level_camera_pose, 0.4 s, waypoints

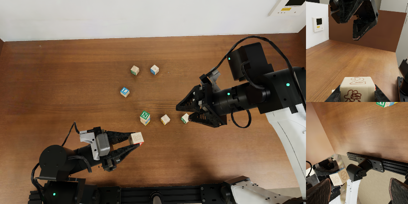R 93 466 158, -73 68 -1, 66 71 -27, 60. L -49 500 88, 94 0 34, 34 -12 -93, 30. Camera 787, 1 93 37, 100 -1 0
R523617289427568499566571473060 L488625272594500534534488407030

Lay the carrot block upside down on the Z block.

R512607289413550494548579462060 L483613278583477550538458418019
